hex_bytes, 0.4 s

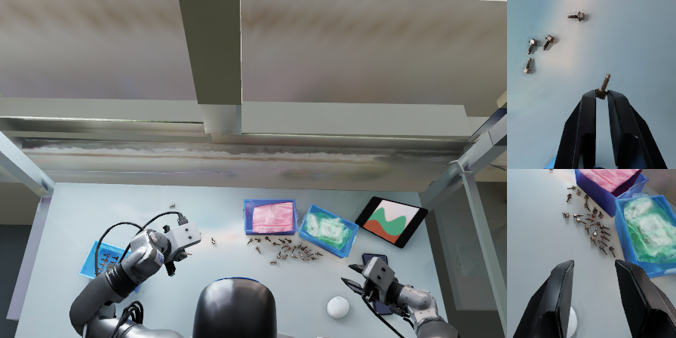R 241 900 184, -69 54 48, 58 2 81, 32. L -158 945 241, 32 94 11, 43 -4 -90, 9. Camera 1031, 2 89 45, 100 -2 0

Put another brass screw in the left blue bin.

8008008008008008009D26287306F88727DC6E3FFF
